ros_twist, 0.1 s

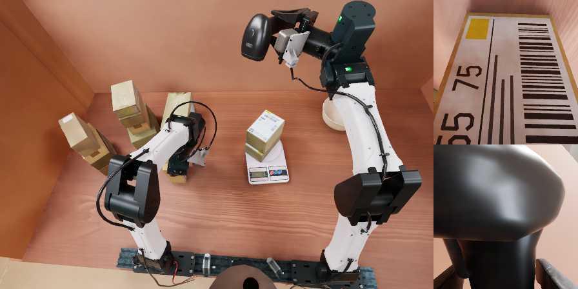R 533 -65 482, 54 84 7, 20 -20 96, 55. L 319 257 96, -5 48 -88, -99 -12 0, 80. Camera -3 3 822, 49 12 -86, 7 -99 -9

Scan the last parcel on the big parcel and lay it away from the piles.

right_twist: {linear: {x: 0.000, y: 0.000, z: 0.000}, angular: {x: 0.00, y: 0.00, z: 0.00}}
right_gripper: {position: 0.015}
left_twist: {linear: {x: 0.014, y: -0.004, z: 0.041}, angular: {x: 0.00, y: 0.00, z: 0.00}}
left_gripper: {position: 0.060}
